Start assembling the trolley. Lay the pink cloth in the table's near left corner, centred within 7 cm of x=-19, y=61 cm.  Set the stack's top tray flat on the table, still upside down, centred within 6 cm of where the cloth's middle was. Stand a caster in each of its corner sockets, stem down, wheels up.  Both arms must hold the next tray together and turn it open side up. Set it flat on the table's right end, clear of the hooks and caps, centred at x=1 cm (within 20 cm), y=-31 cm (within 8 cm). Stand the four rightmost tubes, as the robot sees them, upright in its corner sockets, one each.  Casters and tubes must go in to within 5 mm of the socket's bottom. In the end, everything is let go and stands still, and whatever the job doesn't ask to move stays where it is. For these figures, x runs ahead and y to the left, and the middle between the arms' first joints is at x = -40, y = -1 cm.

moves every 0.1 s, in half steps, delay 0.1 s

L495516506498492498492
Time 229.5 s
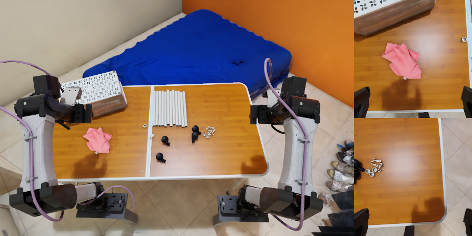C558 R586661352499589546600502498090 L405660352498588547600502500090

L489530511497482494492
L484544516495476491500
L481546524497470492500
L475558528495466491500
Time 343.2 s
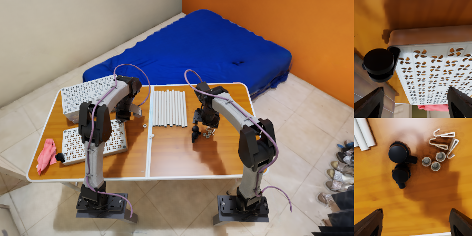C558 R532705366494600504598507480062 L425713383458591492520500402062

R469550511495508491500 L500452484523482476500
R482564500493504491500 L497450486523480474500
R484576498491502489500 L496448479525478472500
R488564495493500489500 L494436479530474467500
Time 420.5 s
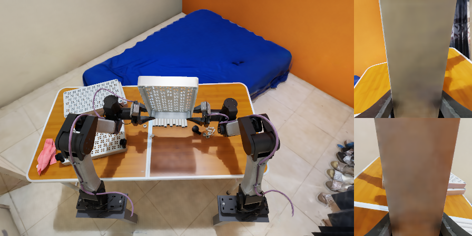C558 R513688372400500500500480598035 L476686372600500500500520402035

R502486502446500500490 L500492500448498501490
R502484502448500501490 L500490500450498501490
R502484502448500501490 L500490500450498501490
R502484502445500502490 L500490500448500501490
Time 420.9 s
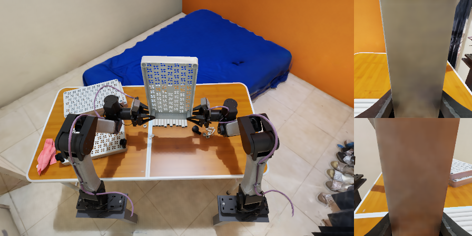C558 R513689372400500500500509600035 L476687373600501500500491400035

R502484504445500502490 L500490500448500501490
R502484504447500503490 L500490500450500501490
R502482504450500501490 L500488502452498501490
R501480506452502501490 L500488502452498501490
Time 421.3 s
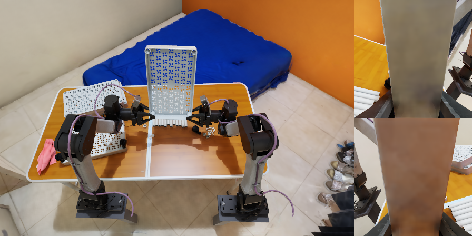C558 R513690371400499499499538592035 L476687372600501501501461408035

R501480506452502501490 L500488502454500501490
R501480506449502503490 L500486504452500499490
R501478506449502503490 L500486504452500499490
R501478506451502503490 L500486504454500499490
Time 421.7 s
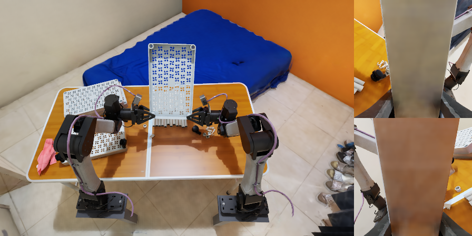C558 R513690371400499498498564577035 L476688372600502501502436423035

R501480506456502501490 L502486504456500499490
R501480506456502501490 L502486504458500500490
R501480508456502501490 L502486504458500500490
R501480508453504503490 L500484504456500499490
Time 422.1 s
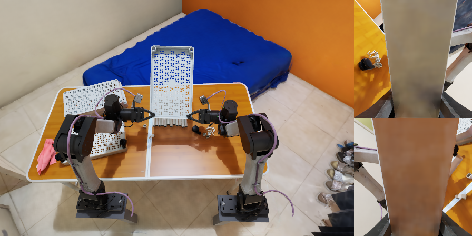C558 R513690370400499498498581559035 L476688372600502501502419441035

R501480508453504503490 L500484504456500499490
R501480508453504503490 L500484504456500499490
R501478510456504501490 L502484504456500499490
R501480510456504501490 L502482504458500500490
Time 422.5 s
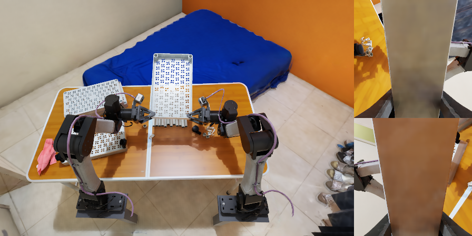C558 R513690370400498498498596529035 L476689372600502501502404470035

R501480512456504501490 L502482504456500499490
R501480512454506501490 L499482506456500499490
R501480512470506503490 L499482506472500499490
R501480512486506503490 L499480506488502501490
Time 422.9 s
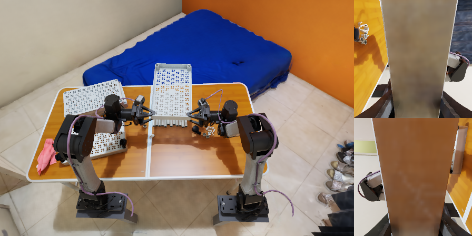C558 R513690369400498497498600503035 L476689371600502501502400497035

R501480512500506502490 L501480506
R501480512508506503490 L502480504508502499490
R501480510512506503490 L500482502512500499490
R501480510512506503490 L500482504514500499490
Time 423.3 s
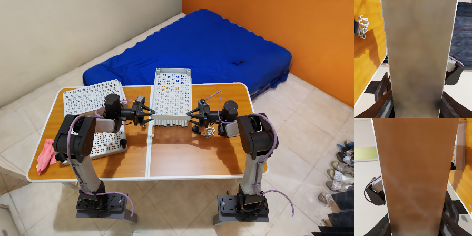C558 R513690369400498498498600494035 L476689372600503500503400506035

R501480510514506501490 L500482504516500500490
R501482510514506501490 L502482502516502500490
R501484510512506501490 L502484502514502499490
R499484510508504501490 L500486502510500499490
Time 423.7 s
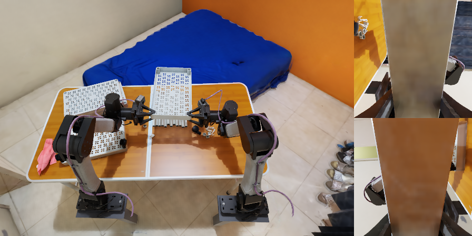C558 R513689369400498498498600496035 L476688372600503500503400504035

R499486510506504501490 L500490502508500499490
R499490508 L500492502
R499494508 L500496500
R499496508
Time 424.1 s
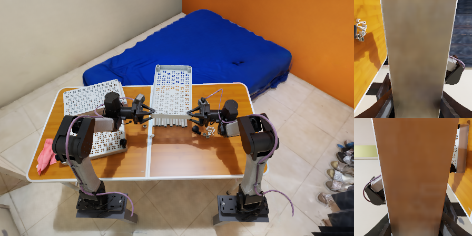C558 R513688370400498498498600499035 L476687372600503501503400501035

R499496506
R499498506
R500498504
R500500504
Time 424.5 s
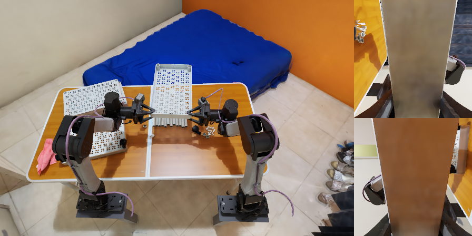C558 R513687370400498499498600501035 L476687372600503501503400499035

R500500504
R500500504
hold
hold
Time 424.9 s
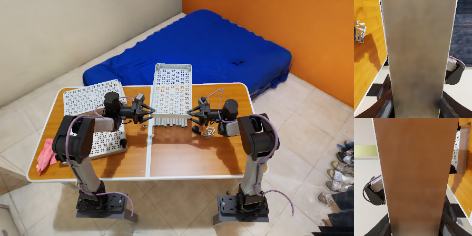C558 R513687370400498499498600501035 L476686373600502501503400499035

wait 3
R502502502498502502527
R502502502498502502527
R500502500498500500524 L500504498
R500504482502490498500 L500504498
R500506476504486498500 L500506498
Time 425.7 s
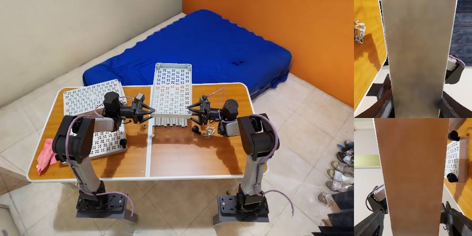C558 R513687374400497507497600498060 L476686372600502500502400499035

R500504476504484498500 L500506500
R500504476504486498500 L500504500
R500506480502488498500 L500504500
R521506488502506498500 L500504500
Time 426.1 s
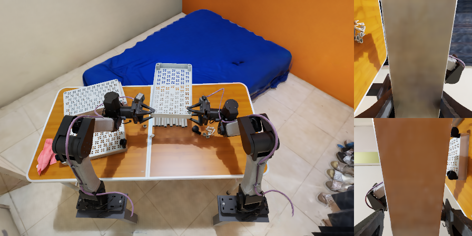C558 R513687372400497503497600499060 L476686372600502500502400499035

R545506495502524500500 L500504500
R562504498500540500500 L500504500
R576484508506550501500 L500504500
R554482520509550495500
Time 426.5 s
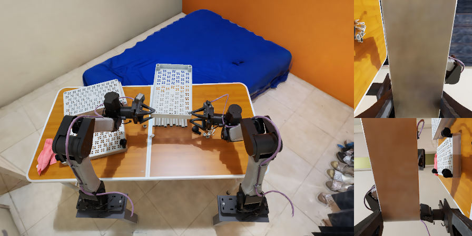C558 R519690369401498512498600495061 L476686372600502500502400499035

R531490529509546491500
R514500536503542486500
R510514535498542484500
R505518527494542475500
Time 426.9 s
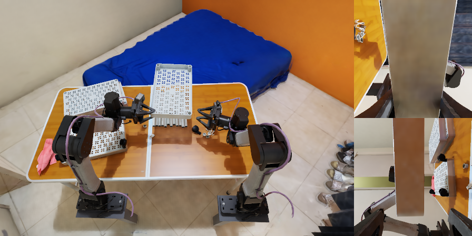C558 R525689373406501533501600499061 L476686372600502500502400499035

R504516521495542467500
R504510517498540460500
R507514513497538453500
R509520515495534449500
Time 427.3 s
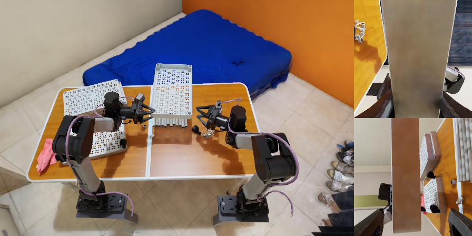C558 R524689375413511548512599498061 L476686372600502500502400499035

R510516517495530447500
R512506521498524445500
R512498519500520444500
R510496519500516442500
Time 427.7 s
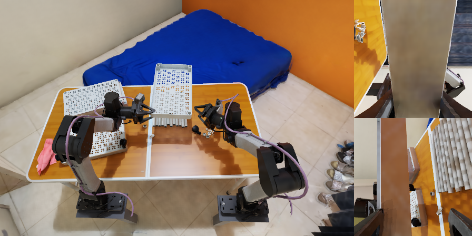C558 R524690378427533559537593494061 L476686372600502500502400499035

R510494517500514442500
R512494517498510439500
R514492520498508439500
R514494522496506439500
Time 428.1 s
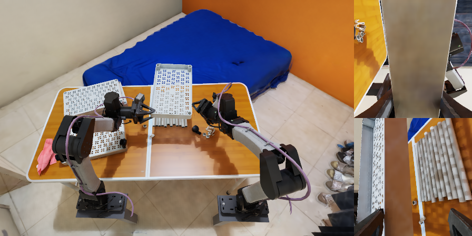C558 R524687382440550563559580493061 L476686372600502500502400499035

R512506523494504439500
R512512523490502437500
R514510524490502437500
R513500527492500437500
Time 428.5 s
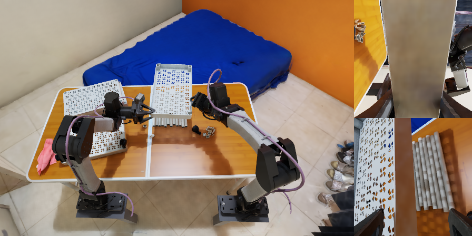C558 R523685388455563563578562493061 L476686372600502500502400499035

R513496529492498439500
R515496530490498439500
R515496528488496436500
R518502516488496442500
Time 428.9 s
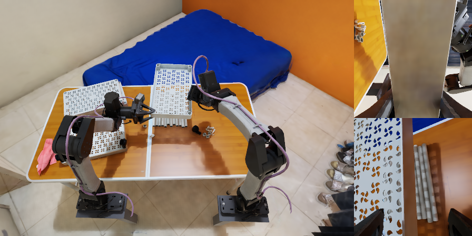C558 R522682396472574561592540495061 L476686372600502500502400499035

R519504506487496450500
R522508496486498456500
R520504498486498458500
R509494511491498467500
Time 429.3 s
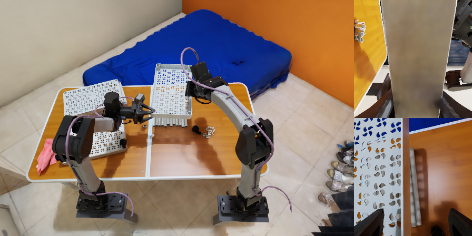C558 R523681400486580558598520496061 L476686372600502500502400499035

R502488518497498474500
R498486520498500480500
R501494508498500484500
R499494506497500488500
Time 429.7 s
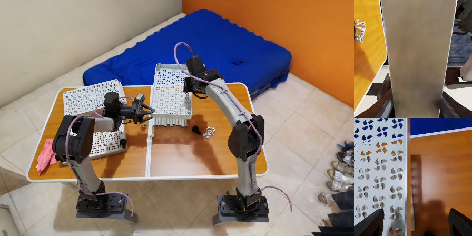C558 R522679406493581558599511498061 L476686372600502500502400499035

R500496502497500488500
R497490506499500490500
R497492506499500490500
R498494504499502490500
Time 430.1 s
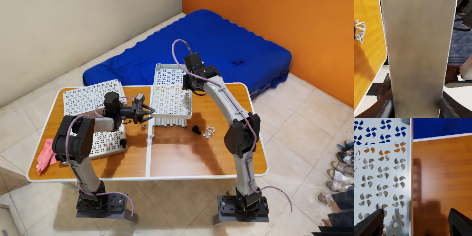C558 R521678408494581558600508499061 L476686372600502500502400499035

R498494504499502490500
R498496504499502490500
R500498500499500490500
R503500494499502492500
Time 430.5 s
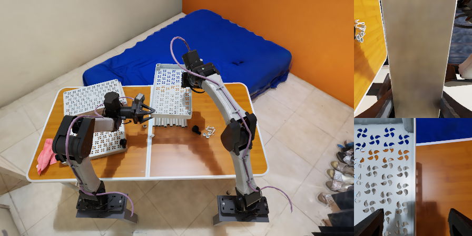C558 R520677411495581559600507499061 L476686372600502500502400499035

R503502490497502492500
R503500492499502494500
R501500492499502494500
R501500492499502494500
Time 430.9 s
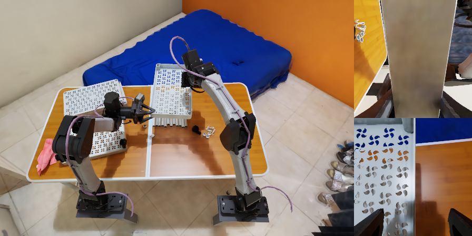C558 R520677411496581559600506499061 L476686372600502500502400499035

R501500494
hold
hold
R504502500
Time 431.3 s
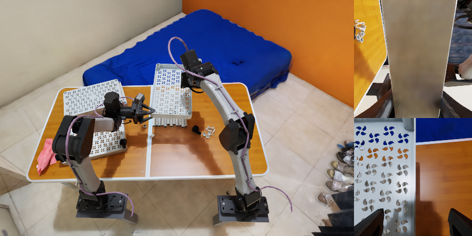C558 R520676410498581558600503499061 L476686372600502500502400499035

hold
hold
hold
R496512496500500500470
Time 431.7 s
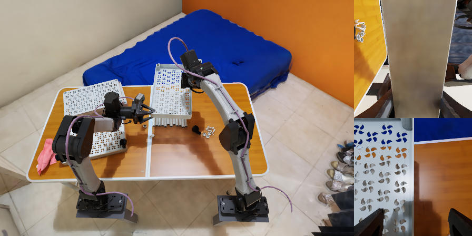C558 R520677410498582558600503499061 L476686372600502500502400499035

R493526489500500500470
R493538487500500500484
R493522489
R492484497513502507500
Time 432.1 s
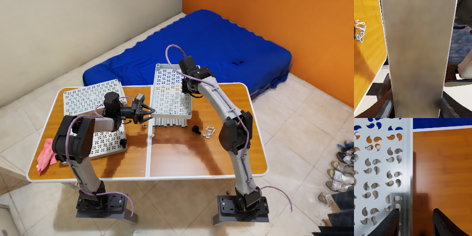C558 R520688408502585552600499499031 L476687372600502500502400500035

R494456503519502510500
R496458502517502510500
R496466500513500507500
R496474498511500507500
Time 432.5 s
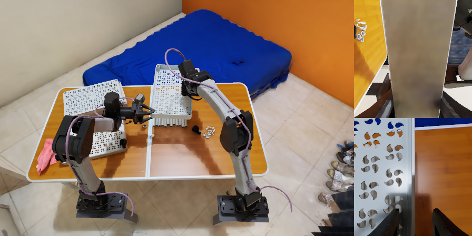C558 R519689408501584554600499499031 L476687372600503501503400501035

R498478498509500507500
R498478496509500507500
R498478496508500505500
R499478494508500505500
